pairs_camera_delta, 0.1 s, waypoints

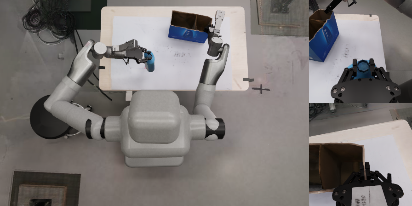R 331 -449 1228, 12 -69 72, 99 16 -1, 3. L -32 -250 1108, 92 -1 40, 7 99 -14, 26. Camera 1323, 1 -13 -99

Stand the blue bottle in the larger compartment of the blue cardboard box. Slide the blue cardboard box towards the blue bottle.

R: position x=-13 y=+2 z=-2 rotation rx=+0.2 ry=+0.6 rz=+2.1 grip=-3 | L: position x=+3 y=-11 z=-20 rotation rx=+0.8 ry=+0.0 rz=-3.4 grip=-11
